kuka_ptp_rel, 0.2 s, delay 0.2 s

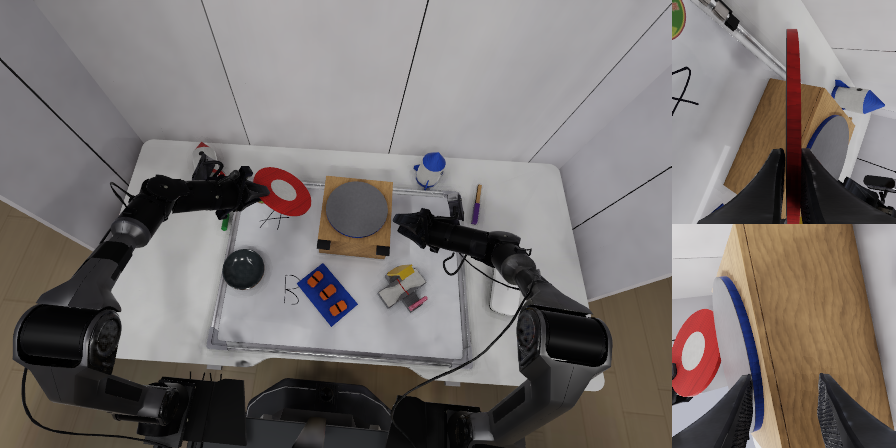R joints -2 113 -61 85 57 -41, 414 -153 108, 37 82 -44, -20 -39 -90, 34. L joints 1 100 -70 -62 47 1, 429 166 179, 46 -64 -62, 37 -49 79, 7. Camera 63 -20 876, 40 2 -92, 9 -100 1

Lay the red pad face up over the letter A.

R: PTP_REL {A1 0.01, A2 0.04, A3 0.00, A4 0.04, A5 -0.02, A6 -0.05}
R: GRIP(33.6)
L: PTP_REL {A1 -0.07, A2 2.02, A3 1.81, A4 -3.29, A5 -1.07, A6 4.09}
L: GRIP(0.0)
